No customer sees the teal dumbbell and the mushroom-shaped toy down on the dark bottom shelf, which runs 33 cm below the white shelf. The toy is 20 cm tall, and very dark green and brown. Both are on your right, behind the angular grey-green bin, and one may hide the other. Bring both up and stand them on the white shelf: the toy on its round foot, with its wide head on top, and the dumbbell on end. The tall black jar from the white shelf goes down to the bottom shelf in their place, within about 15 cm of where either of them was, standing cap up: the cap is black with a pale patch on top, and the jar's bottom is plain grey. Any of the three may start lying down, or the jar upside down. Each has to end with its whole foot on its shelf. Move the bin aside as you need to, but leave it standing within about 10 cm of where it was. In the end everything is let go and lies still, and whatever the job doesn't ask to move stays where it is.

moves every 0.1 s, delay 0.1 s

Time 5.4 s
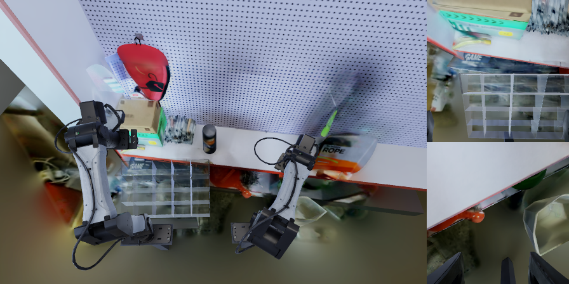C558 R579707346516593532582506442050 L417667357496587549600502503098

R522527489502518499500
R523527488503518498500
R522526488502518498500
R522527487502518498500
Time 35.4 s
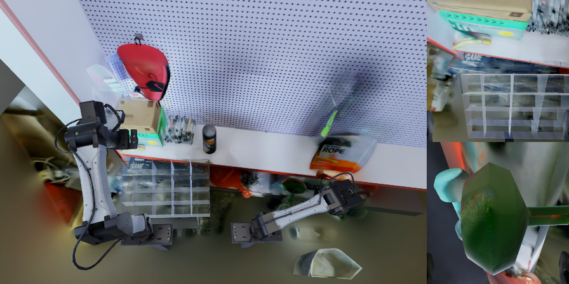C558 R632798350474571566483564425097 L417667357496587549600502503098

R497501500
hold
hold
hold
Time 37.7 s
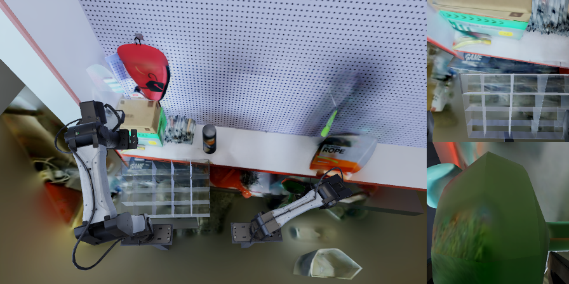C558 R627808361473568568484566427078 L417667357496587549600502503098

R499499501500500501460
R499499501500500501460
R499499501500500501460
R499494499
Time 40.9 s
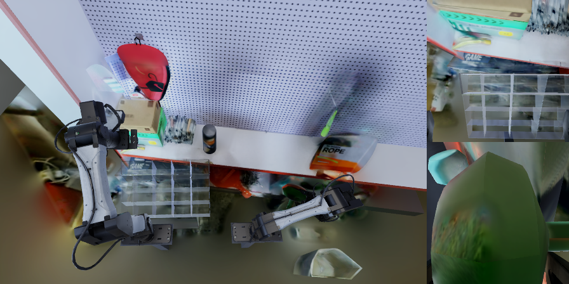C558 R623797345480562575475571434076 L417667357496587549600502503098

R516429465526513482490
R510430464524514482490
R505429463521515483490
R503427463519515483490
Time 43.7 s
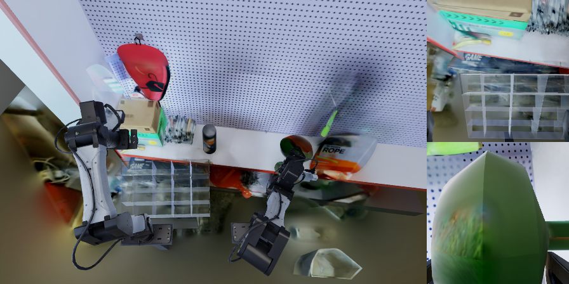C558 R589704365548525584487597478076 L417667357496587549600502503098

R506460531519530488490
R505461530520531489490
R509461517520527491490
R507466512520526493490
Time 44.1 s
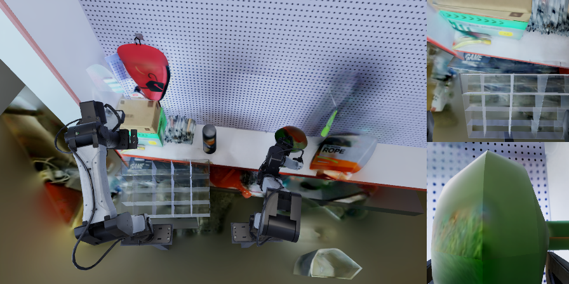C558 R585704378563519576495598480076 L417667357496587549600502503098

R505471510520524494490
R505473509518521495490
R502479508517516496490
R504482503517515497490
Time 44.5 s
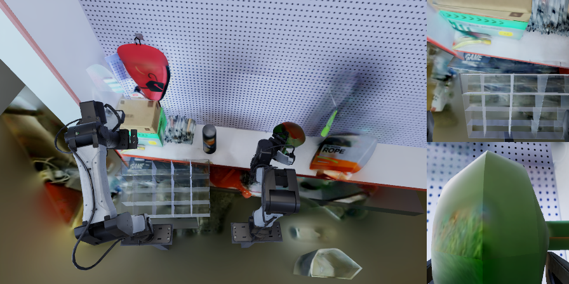C558 R583705383574511566498599485076 L417667357496587549600502503098

R504486502515514497490
R503489501514510498490
R504491498512508499490
R504493497510507499490
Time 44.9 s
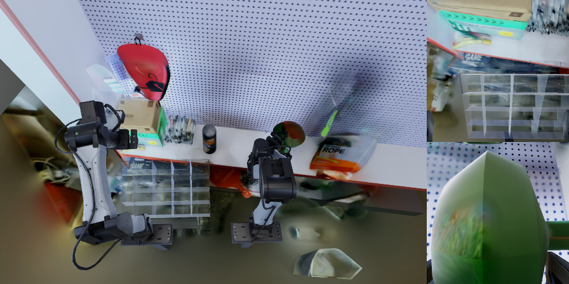C558 R583706385579506561500600490076 L417667357496587549600502503098

R504495497509506500490
R503495497508505500490
R502497498507504500490
R502500497506504500490
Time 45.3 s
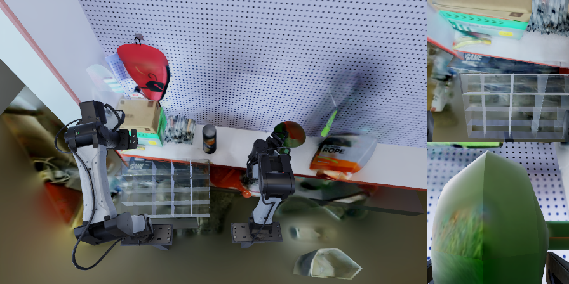C558 R584707385580503560500600494076 L417667357496587549600502503098

R502503497505504500490
R502502497504504500490
R502502497503503500490
R501502497503503500490
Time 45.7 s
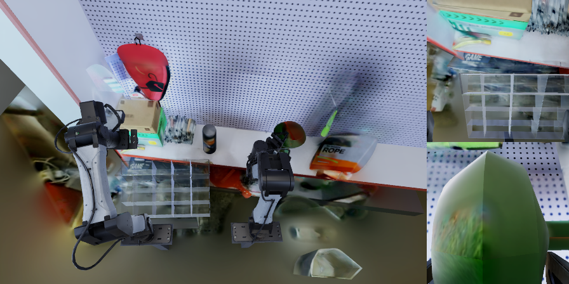C558 R584707385581501559500600497076 L417667357496587549600502503098

R501501497502503500490
R501501497502503500490
R501501497502503500490
R501501497502503500490
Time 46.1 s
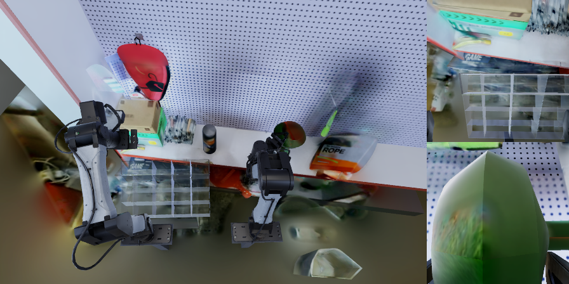C558 R584707385581501559500600498076 L417667357496587549600502503098

R501501497501502500522
R501500498500501500522
R501500498500501500520
hold
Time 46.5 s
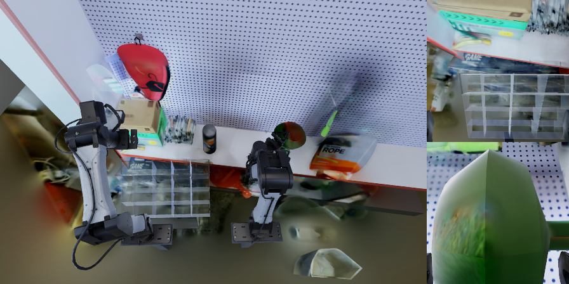C558 R584707384582500557501600499096 L417667357496587549600502503098

hold
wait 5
R491500503500497500500
R481500507500494500500
R473500509500492500500
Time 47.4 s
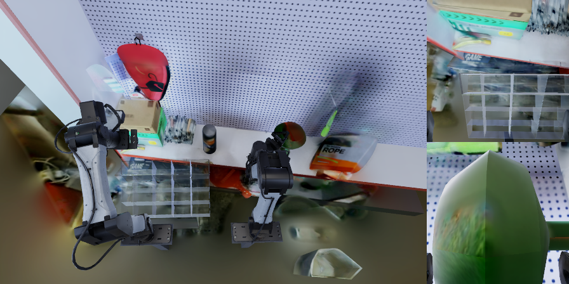C558 R583707384582500558501600499096 L417667357496587549600502503098

R470500509500491500500
R468500508500491500500
R467500508500490500500
R462501507499487500460
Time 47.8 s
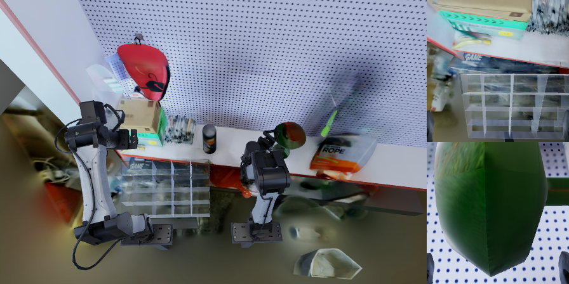C558 R573707388575500566501600499096 L417667357496587549600502503098

R458503506497484500460
R468503504497486500475
R476504500494484501500
R483504497492481502500
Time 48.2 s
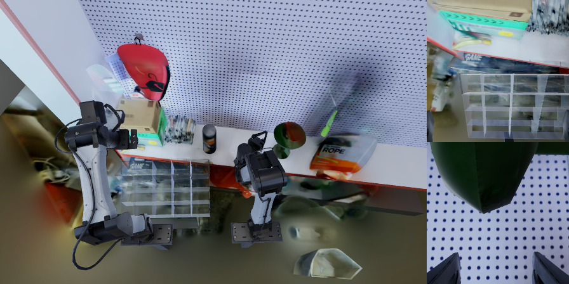C558 R562710389565502576501600495055 L417667357496587549600502503098

R488508492488478503500
R492513490486476504500
R499521486483476505500
R500527483481475506500
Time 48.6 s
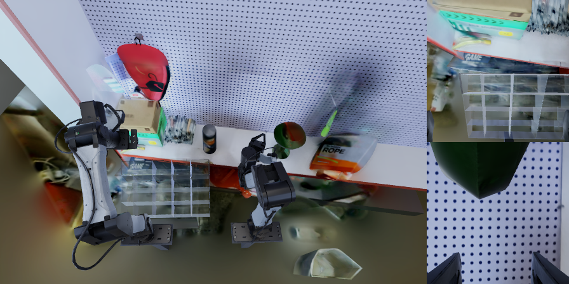C558 R560710386550511586501599486054 L417667357496587549600502503098

R502531478479475506500
R502533474479474507500
R504535471479475507500
R505536470480476507500
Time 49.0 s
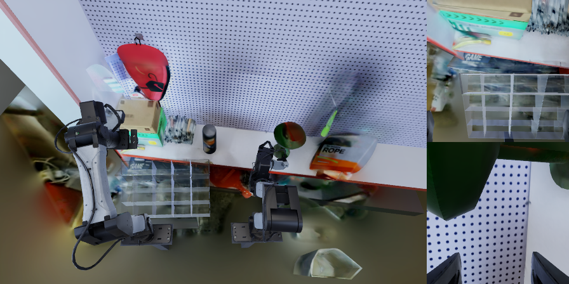C558 R566716378534528590499595470054 L417667357496587549600502503098

R498530477484479506500
R500528478487481506500
R504526477490482506500
R509522477492485506500
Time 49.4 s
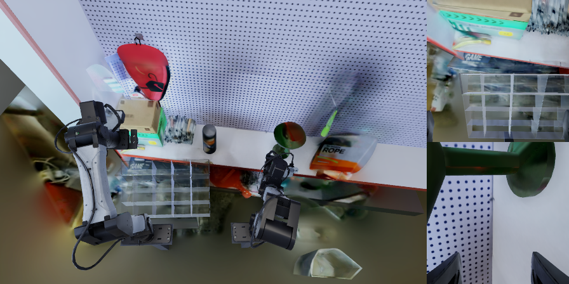C558 R572725370520544588497590455054 L417667357496587549600502503098

R511522477494486505500
R509524479495486506500
R512525478496487506500
R507516485499488504500
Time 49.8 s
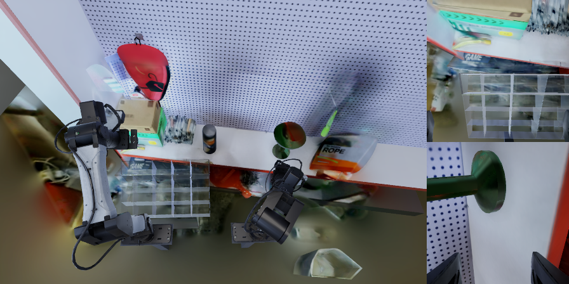C558 R580734361512553584494585447054 L417667357496587549600502503098

R506513488502488503500
R509512489504489502500
R517517486505491502500
R515508492506493499500
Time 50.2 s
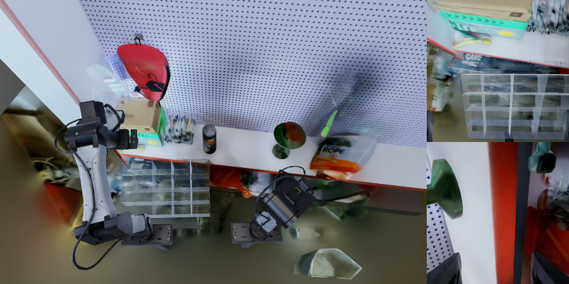C558 R583744353504558582489581443054 L417667357496587549600502503098

R514508495508492498500
R515511494509492497500
R518519490508494499500
R518524491508495498500
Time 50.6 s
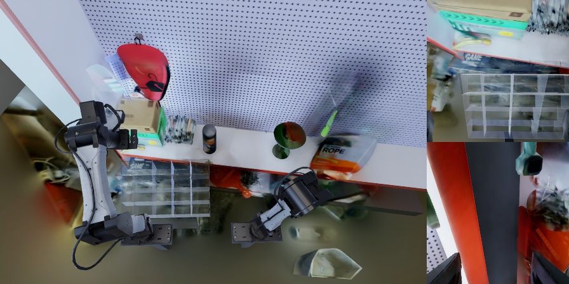C558 R587752347500557582486581443054 L417667357496587549600502503098

R517524495510494497500
R515522498510494496500
R517523504510494496500
R518524508510493496500
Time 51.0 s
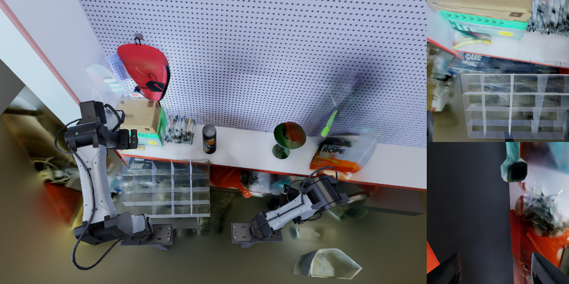C558 R592764343497555584485582445054 L417667357496587549600502503098

R519529511510494497500
R518529515510494498500
R516528518509494499500
R516527522509494500500
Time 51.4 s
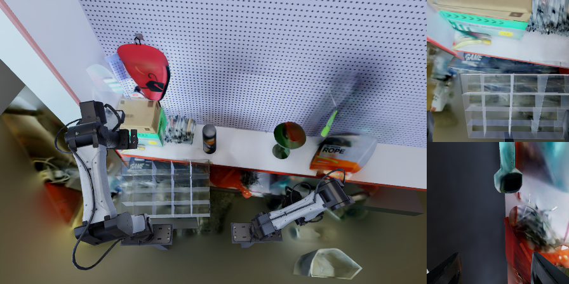C558 R598776346495551586488585449054 L417667357496587549600502503098

R511517519508495500500
R508517521508495502500
R507519524508495503500
R511525529508495504500
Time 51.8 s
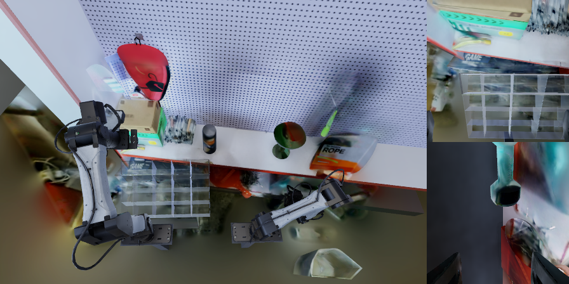C558 R603785351493547588493588452054 L417667357496587549600502503098

R507518523507496504500
R505516523506496504500
R506517525507496504500
R508524531507496504500
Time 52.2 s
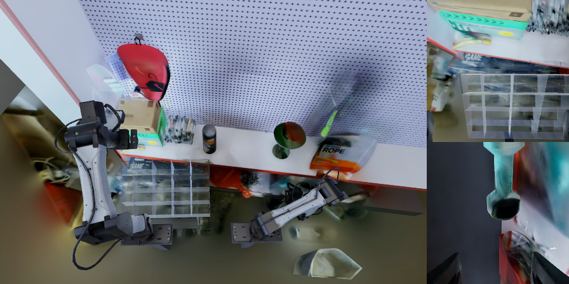C558 R608794359490544589495590456054 L417667357496587549600502503098

R504518525506496505500
R502517524506496505500
R504517526506496505500
R507523532507496504500
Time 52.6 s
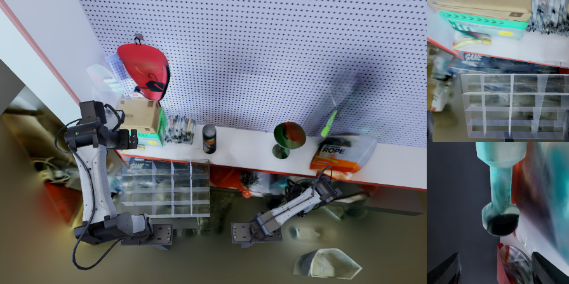C558 R611801367487540591496591459054 L417667357496587549600502503098

R501518525505496505500
R499516522505497505500
R499513520505497505500
R501513520505497504500
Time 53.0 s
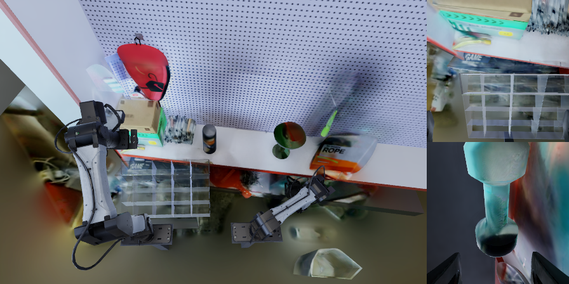C558 R614809376485537592497593463054 L417667357496587549600502503098

R499511518504497504500
R498508515504497504500
R497505509503498503500
R497504507503498503500
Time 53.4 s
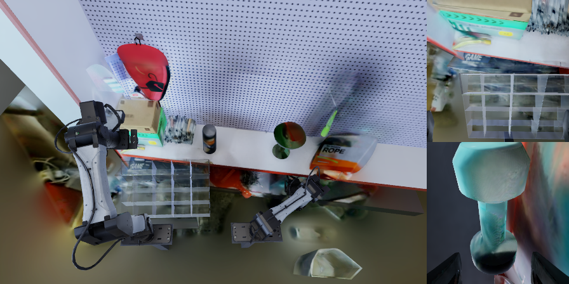C558 R616813381484534593497594465054 L417667357496587549600502503098

R496504506503498503500
R497505508503498502500
R496505509503497502500
R496504509503497502500
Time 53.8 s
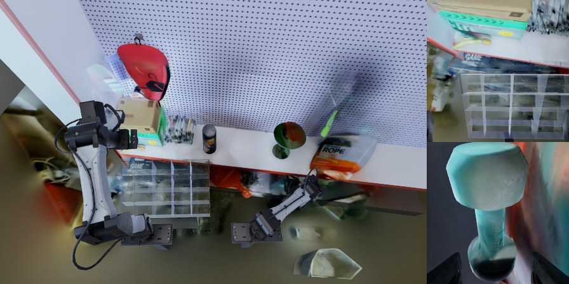C558 R616814383484533593497594467054 L417667357496587549600502503098

R497504508502498502500
R497503505502498503500
R496502502501498503500
R496501501501498503500
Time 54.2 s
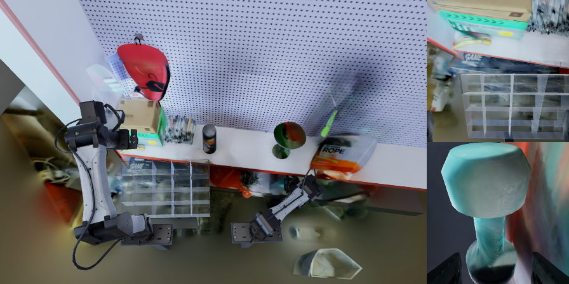C558 R617815385483531593498595468054 L417667357496587549600502503098

R496501500501498503500
R496501500501498503500
R496501500501498503500
R495501500501498502500
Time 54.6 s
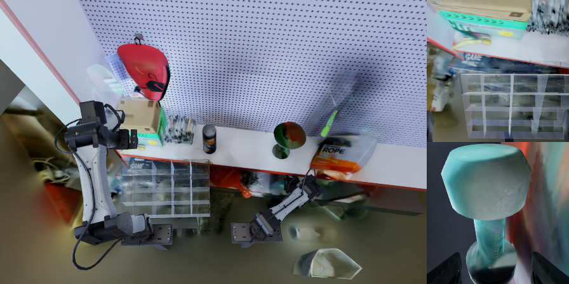C558 R617815386483531594497595468054 L417667357496587549600502503098

R495501499
R496501499
hold
hold
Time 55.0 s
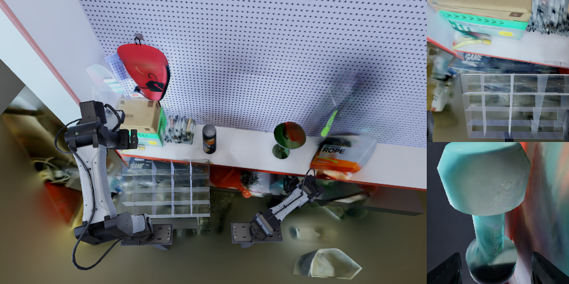C558 R616816385481530594496595469054 L417667357496587549600502503098

hold
hold
R499501511501501500500
R498501522503502500500
R496502530503502500500
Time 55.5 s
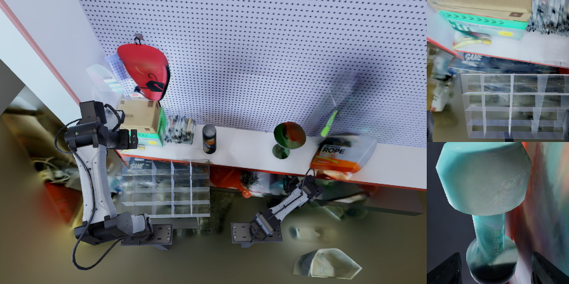C558 R615816387480529594496595469054 L417667357496587549600502503098

R497502532503503499500
R502502528502504498500
R506502523501505498500
R507502519500505498500
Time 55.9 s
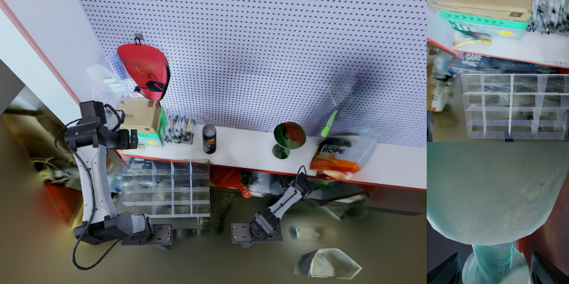C558 R611818396478526594495596472054 L417667357496587549600502503098

R507502517500505498500
R507502511500505498500
R506502506499504499500
R507502501499504499500
